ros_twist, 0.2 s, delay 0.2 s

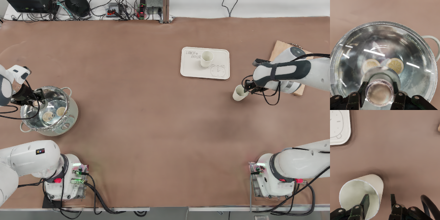R 401 -455 86, 0 16 -99, -9 -98 -16, 36. L 289 634 191, 1 1 -100, 34 -94 -1, 42. Camera -83 8 1068, 36 1 -93, 0 -100 -1

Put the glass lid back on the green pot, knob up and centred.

right_twist: {linear: {x: 0.000, y: 0.000, z: 0.000}, angular: {x: 0.00, y: 0.00, z: 0.00}}
right_gripper: {position: 0.036}
left_twist: {linear: {x: 0.000, y: -0.001, z: -0.009}, angular: {x: 0.00, y: 0.00, z: 0.00}}
left_gripper: {position: 0.020}
